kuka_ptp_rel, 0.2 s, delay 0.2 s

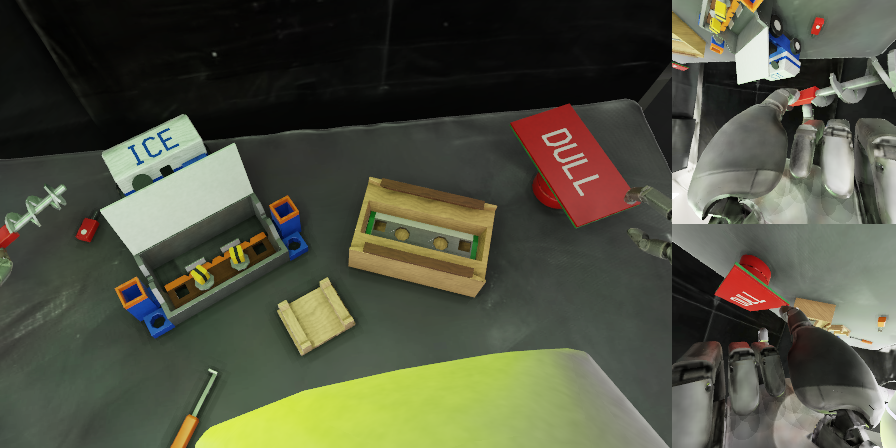R joints -23 -73 90 89 -123 -41 17, 428 -414 137, 64 22 -74, -73 -14 -67, 36, tips -49 -71 200, -46 -117 199, -25 -78 96, -5 -80 91, 14 -87 81. L joints -15 -57 107 114 -113 5 -21, 476 392 226, 60 -17 -78, 71 57 42, 14, tips -43 83 193, -43 106 193, -26 76 99, -5 79 94, 13 84 83. Camera 167 43 784, 44 -7 -90, -16 -99 0

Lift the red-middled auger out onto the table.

R: GRIP(38.2)
L: PTP_REL {A1 3.69, A2 11.16, A3 -1.54, A4 -3.13, A5 -8.09, A6 5.59, A7 -3.21}
L: GRIP(0.0)
